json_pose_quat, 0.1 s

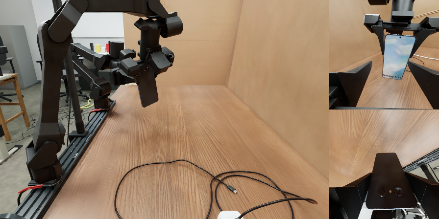R 250 26 237, -13 42 -90, -77 -62 -18, 71. L 231 75 228, 72 -69 -11, -70 -71 -12, 85. Camera 315 -670 397, 0 93 -38, 100 0 0
{"right": {"position": [0.250, 0.026, 0.237], "rotation": [0.172, -0.887, 0.403, 0.149], "gripper": 0.071}, "left": {"position": [0.231, 0.075, 0.228], "rotation": [0.210, 0.674, -0.320, 0.631], "gripper": 0.085}}

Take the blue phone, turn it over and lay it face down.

{"right": {"gripper": 0.030}, "left": {"position": [0.229, 0.106, 0.251], "rotation": [0.178, 0.722, -0.266, 0.613], "gripper": 0.086}}
